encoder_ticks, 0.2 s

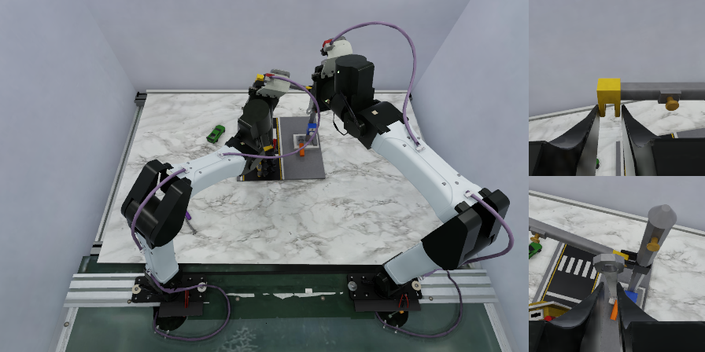R joints 28 91 89 -18 12 3, 446 -103 318, 91 25 -33, 27 -96 2, 9. L joints -40 106 74 43 -38 23, 489 51 296, 99 -1 15, 4 -96 -28, 18. Camera -108 40 840, 49 -1 -87, -1 -100 0
2370,3083,3062,1847,2185,2080,9,1588,3249,2895,2533,1610,2305,18

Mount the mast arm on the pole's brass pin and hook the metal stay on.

2370,3083,3062,1847,2185,2080,0,1588,3226,2883,2513,1605,2295,0
